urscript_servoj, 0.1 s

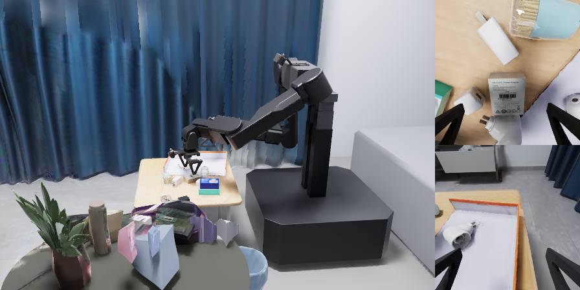R joints 5 4 -2 -105 -6 0 33, 435 -232 107, 92 0 -39, -2 -100 -3, 99. L joints 58 -2 -76 58 80 75 -65, 511 25 66, 1 1 -100, 37 -93 0, 99. Camera 575 1781 824, -10 -93 -34, -99 11 0
servoj([0.0909, 0.0655, -0.0383, -1.8307, -0.0994, 0.0038, 0.5704]) # right
rq_move(3) # right
servoj([1.0161, -0.0404, -1.3185, 1.0176, 1.3945, 1.3052, -1.1333]) # left
rq_move(2) # left

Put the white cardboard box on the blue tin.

servoj([0.9980, -0.0322, -1.2901, 0.9995, 1.3940, 1.3067, -1.1122]) # left
rq_move(0) # left
